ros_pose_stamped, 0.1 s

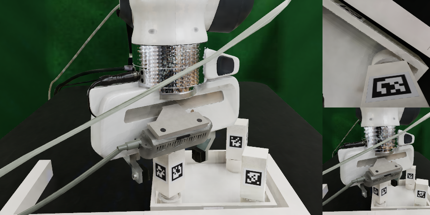R 610 -3 81, 2 0 -100, 51 -86 1, 79. Camera 991 -19 283, -95 1 -31, 2 100 -3
pose: {position: {x: 0.6101, y: -0.0033, z: 0.0814}, orientation: {x: 0.964, y: 0.266, z: 0.010, w: 0.003}}
gripper: {position: 0.0789}

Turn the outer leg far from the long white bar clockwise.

pose: {position: {x: 0.6055, y: -0.0045, z: 0.0816}, orientation: {x: 0.958, y: 0.287, z: 0.004, w: 0.008}}
gripper: {position: 0.0798}
